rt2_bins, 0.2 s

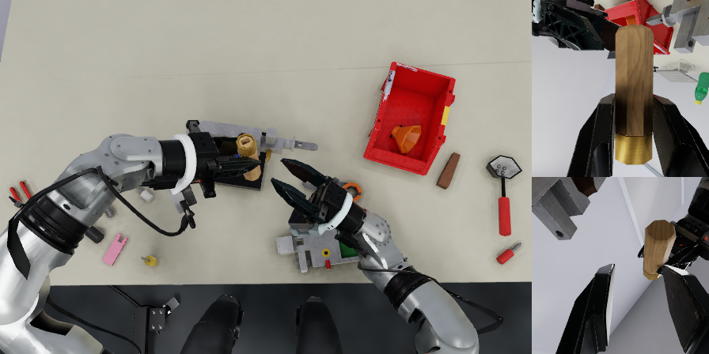R 319 -17 170, 42 85 32, -89 31 34, 35. L 327 32 217, 28 -81 -52, 84 47 -28, 24. Camera 137 -6 823, 26 2 -97, 8 -100 0

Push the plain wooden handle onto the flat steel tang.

0 133 116 127 142 154 123 147 128 128 128 128 128 128 225
